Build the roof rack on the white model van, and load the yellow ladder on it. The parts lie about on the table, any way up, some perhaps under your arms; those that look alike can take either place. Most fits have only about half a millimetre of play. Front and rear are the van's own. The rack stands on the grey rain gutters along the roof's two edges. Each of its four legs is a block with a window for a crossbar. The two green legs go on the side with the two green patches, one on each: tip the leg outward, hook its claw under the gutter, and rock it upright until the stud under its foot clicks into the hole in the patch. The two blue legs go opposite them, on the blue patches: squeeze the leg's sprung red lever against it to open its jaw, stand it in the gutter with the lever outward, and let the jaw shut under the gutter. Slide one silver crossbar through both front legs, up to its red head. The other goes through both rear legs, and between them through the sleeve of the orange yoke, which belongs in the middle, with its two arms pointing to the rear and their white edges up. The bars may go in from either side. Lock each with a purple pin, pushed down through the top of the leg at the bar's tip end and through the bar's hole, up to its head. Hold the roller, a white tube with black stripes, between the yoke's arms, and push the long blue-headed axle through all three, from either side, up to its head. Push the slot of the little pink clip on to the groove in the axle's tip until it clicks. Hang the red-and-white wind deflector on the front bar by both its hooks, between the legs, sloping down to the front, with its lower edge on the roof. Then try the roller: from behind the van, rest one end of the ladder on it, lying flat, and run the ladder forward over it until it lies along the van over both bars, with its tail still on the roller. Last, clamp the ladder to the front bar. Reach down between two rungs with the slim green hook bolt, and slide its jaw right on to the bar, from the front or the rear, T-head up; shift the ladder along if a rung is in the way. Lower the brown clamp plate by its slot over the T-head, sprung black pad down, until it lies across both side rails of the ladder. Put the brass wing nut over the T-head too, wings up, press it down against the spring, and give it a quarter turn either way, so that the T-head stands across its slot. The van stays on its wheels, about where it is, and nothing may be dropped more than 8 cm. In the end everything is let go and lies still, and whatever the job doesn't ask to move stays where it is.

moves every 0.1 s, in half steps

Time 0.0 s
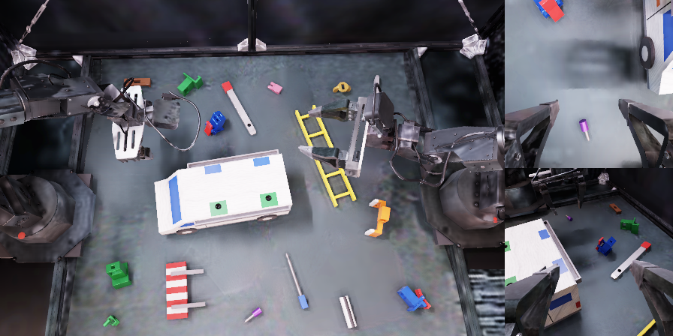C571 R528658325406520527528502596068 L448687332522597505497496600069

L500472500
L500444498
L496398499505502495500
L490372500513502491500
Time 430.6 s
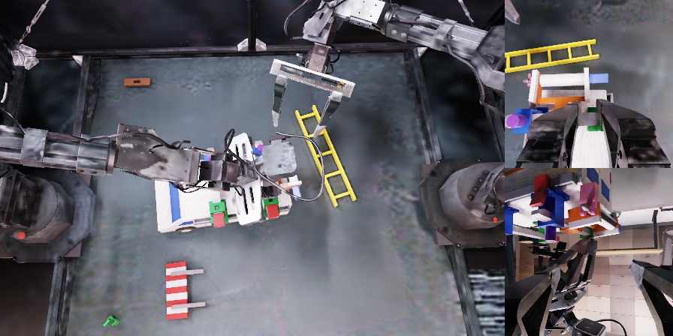C571 R523655322474561425595503469067 L516666299564576510485499599016

L500492498
L500494500
L500494498
L500496498
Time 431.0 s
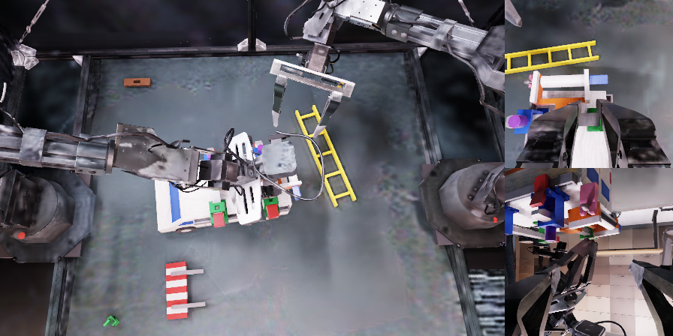C571 R523655322474561425595503469067 L516665299564576510485500599016

hold
hold
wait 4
L506506501498496501500
L512514503498494501500
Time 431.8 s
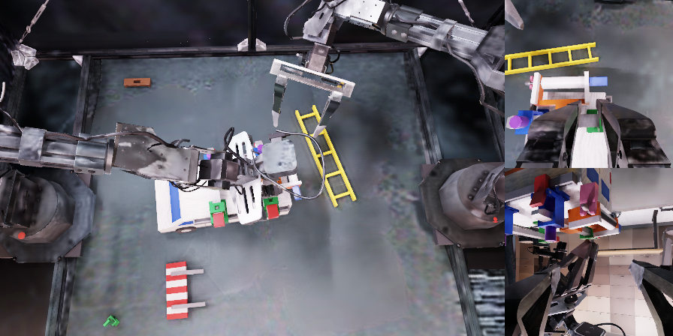C571 R523655322474561425595503469067 L516664299565575510483501599016

L516522504
L514532503
L514530501
L512526503
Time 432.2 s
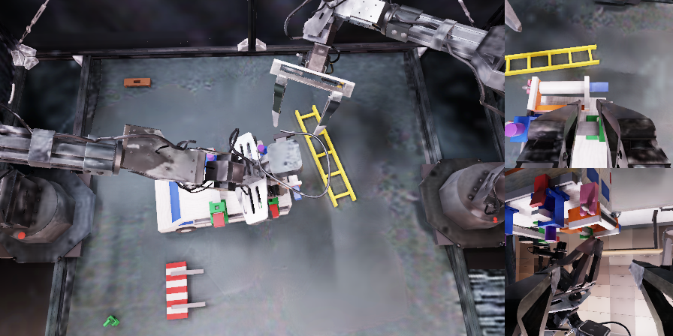C571 R523655322474561425595503469067 L518666300565575511482501598016

L512526503
L510528502
L509526504
L507526504
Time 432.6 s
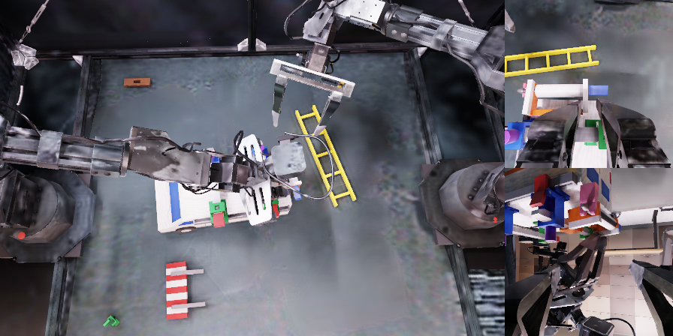C571 R523655322474561425595503469067 L520667300565575511483501598016

L505520503
L503520505
L501518504
L501518504
L501516504
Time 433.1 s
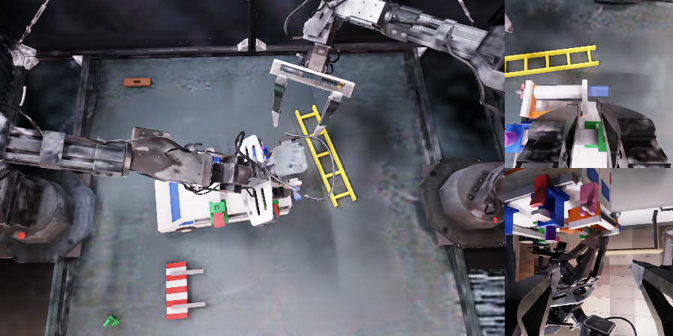C571 R523655322474561425595503469067 L520668300565576511483501598016

L501516504
L501512504
L500508502
L500506502
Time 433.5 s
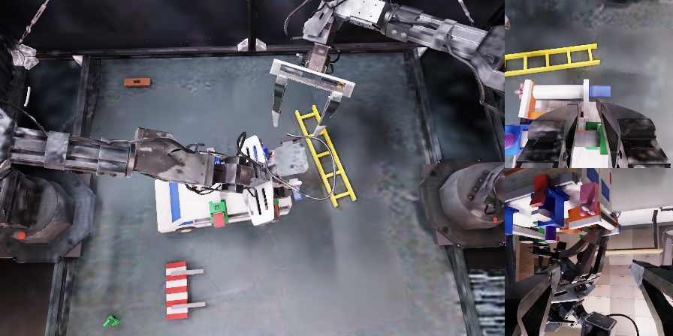C571 R523655322474561425595503469067 L521669300564576511482501598016

L498504501
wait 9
L498502500500500500483
L498502500500500500483
L499502498500500500495
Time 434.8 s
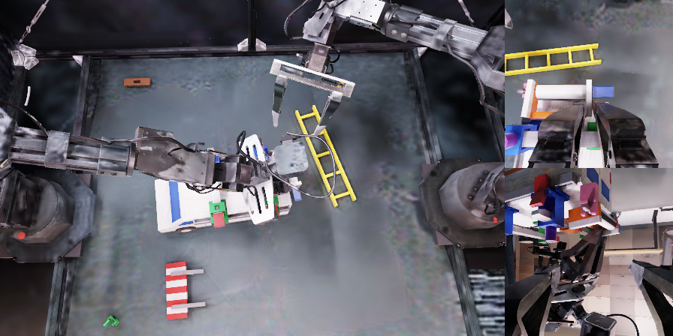C571 R523655322474561425595503469067 L521670301564576511482501598005

L501502496500500500495
L500502498500500500495
hold
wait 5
L499502494
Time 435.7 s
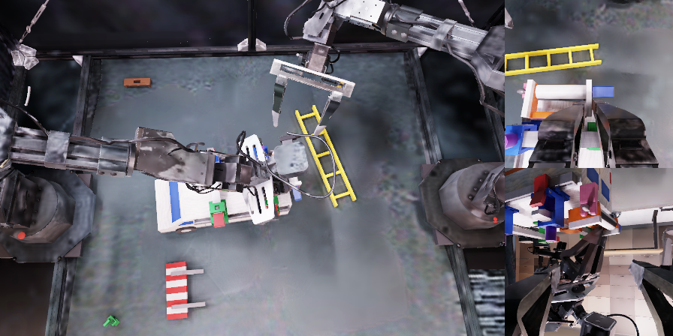C571 R523655322474561425595503469067 L521670301564576512481501598005

L500502490
L501502488
L501500488
L500500490
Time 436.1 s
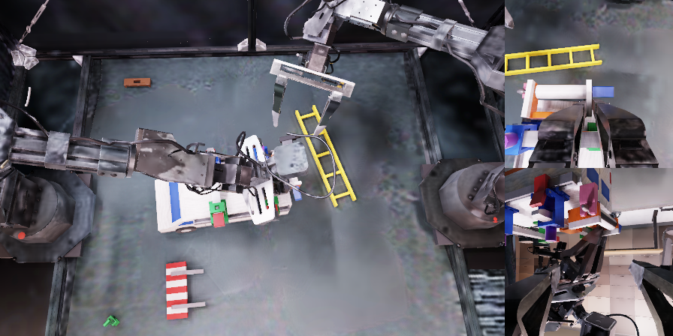C571 R523655322474561425595503469067 L521670301564576512481500598005

L501502488
L501500488
L501502488
L500500490
L500500490
L500500490
L500502490
L501502488
L501502488
L500502490
L500502490
L500500490
L500502490
L500500490
L500502490
L500500490
L500502490
L501502488
L501502488
L503500488
L501502488
L501502488
L501502488
L501502488
L501502488
L501502488
L501502488
L501502488
L499502494
L498502500
L498502500500500500514
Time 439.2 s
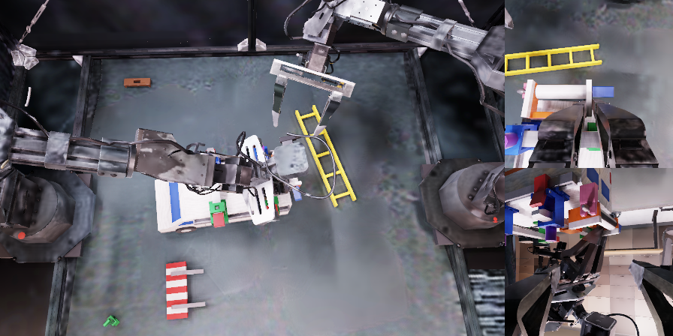C571 R523655322474561425595503469067 L521670301564576512481500598005

L499500498500500500510
L499500498500500502506
L498500508
L498500508
L500498508
L494494507
L490488506
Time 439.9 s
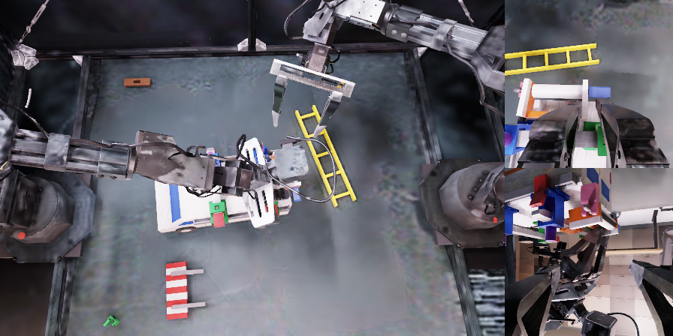C571 R523655322474561425595503469067 L521670299564576512482501598015

L470466503
L451444498
L459452500
L481464502
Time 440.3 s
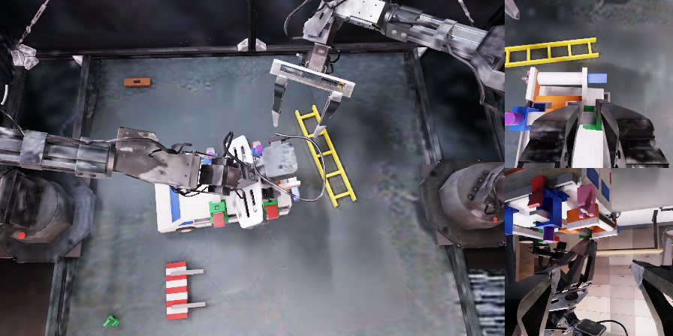C571 R523655322474561425595503469067 L515666298562578511481501598015

L494478507
L500478510
L500476510501500494500
L500476510501500494500
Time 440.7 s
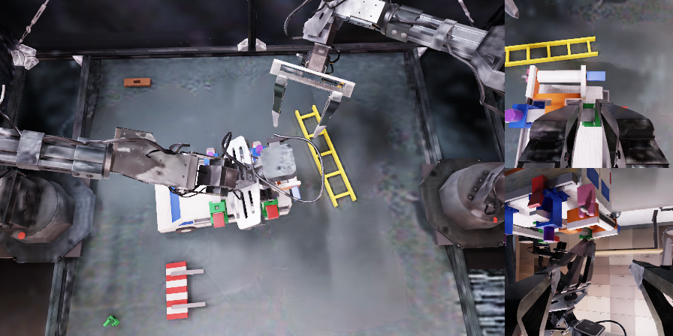C571 R523655322474561425595503469067 L514665298562578511481501598015

L500482510
L502488509
L502494509
L502496507
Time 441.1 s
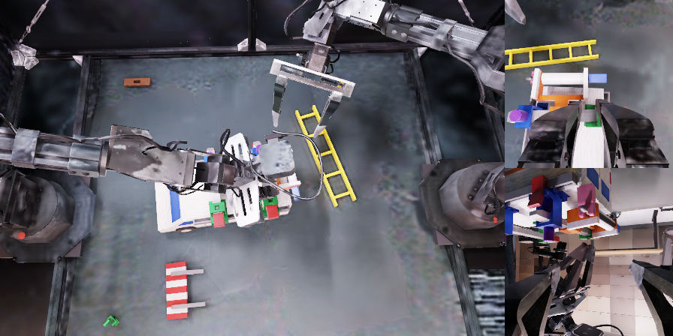C571 R523655322474561425595503469067 L514663298563577511481501598015

L501496502
hold
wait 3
R500480500505500505460 L497478489500500500511
R502460499510498511460 L493454478498500501511
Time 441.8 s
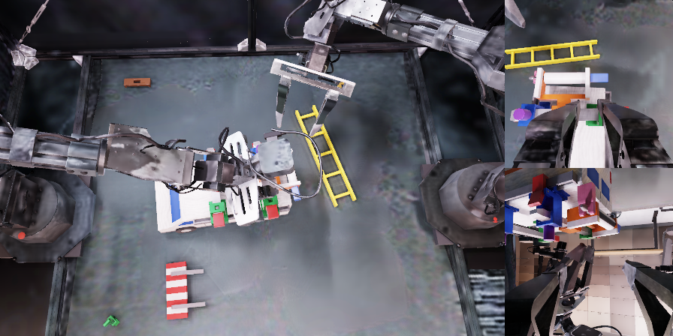C571 R523655322474561425595503469054 L514663299563577512481500598019

R503468495514498518472 L483456453495504503506
R504486491519496523491 L473472427490506506500
R507506487521496524500 L467486416490508508500
R509512488521496524500 L460502420489506510500
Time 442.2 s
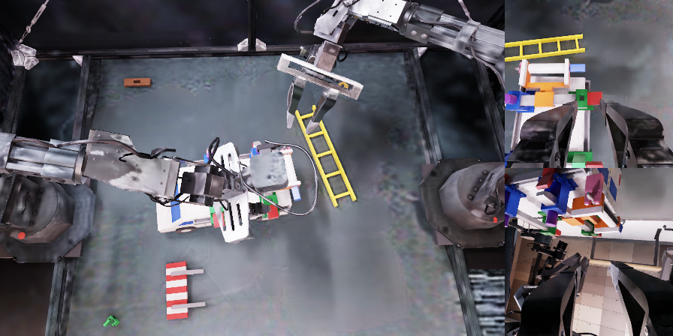C571 R524652321466565432594520472026 L509657288560579507484504599025

R509516490519496523500 L453516424490506514500
R507516489519496523500 L447526429492506517500
R507516489519496525500 L442534434493506519500
R507516487519496525500 L437538437495506519500
